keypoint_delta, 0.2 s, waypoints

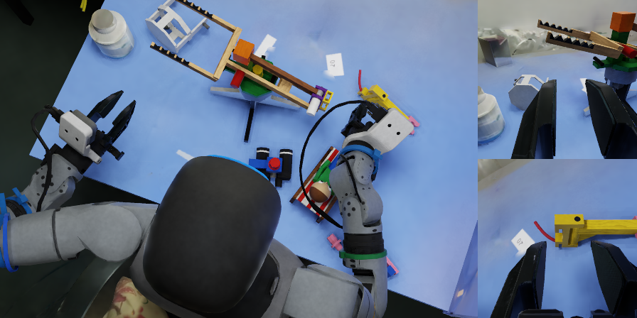R 237 921 291, 35 47 81, 76 36 -54, 36. L -182 817 276, 60 2 80, 80 0 -60, 23. Camera 1008, 0 98 22, 100 0 0

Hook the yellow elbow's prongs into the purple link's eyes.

R500501500496498503503501498 L500500500497500503504500497
